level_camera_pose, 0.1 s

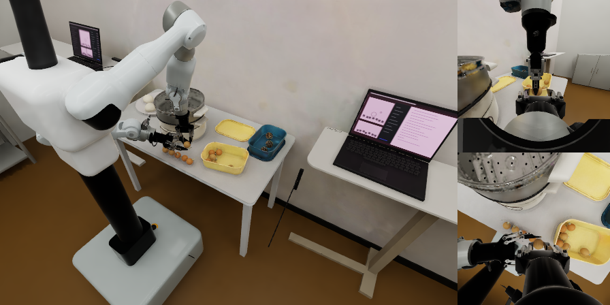R -218 791 933, 0 100 0, 100 0 -5, 36. L -217 797 923, 95 31 -5, -5 -1 -100, 61. Camera 913, 0 68 74, 100 0 0
R446698483500600500600500495036 L446699481595531495495499400061

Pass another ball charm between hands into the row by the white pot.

R445698483500600500600500495024 L446699482595531495495500400063
